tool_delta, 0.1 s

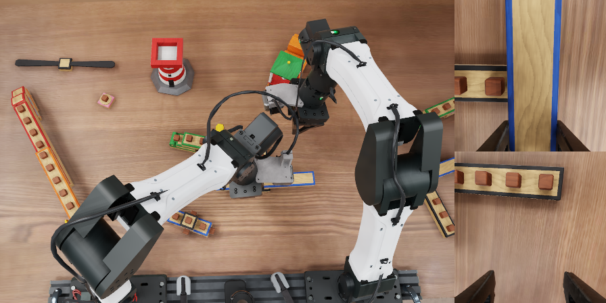R 160 802 339, -21 96 -18, -11 16 98, 48. L 64 834 207, 26 96 3, 6 1 -100, 31. Camera 885, 1 95 31, 100 -1 0

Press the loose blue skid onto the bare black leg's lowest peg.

R500500500500500500501 L497501504499499500469
